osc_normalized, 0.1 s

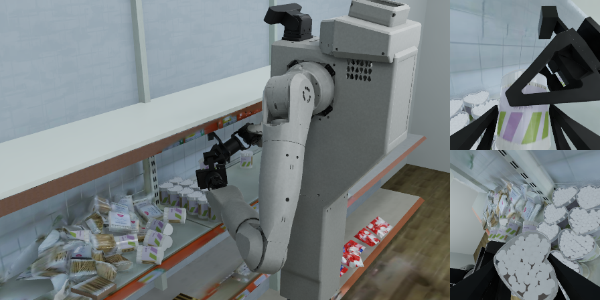R 461 -9 172, 38 82 -43, 45 -56 -69, 50. L 446 -2 157, 72 -69 0, -68 -72 14, 64. Camera -678 1473 913, 54 -77 -34, -81 -58 0

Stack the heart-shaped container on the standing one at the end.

[0.022, -0.023, 0.003, 0.000, 0.000, 0.000, 0.02, -0.032, 0.032, 0.002, -0.003, -0.005, 0.000, -0.70]
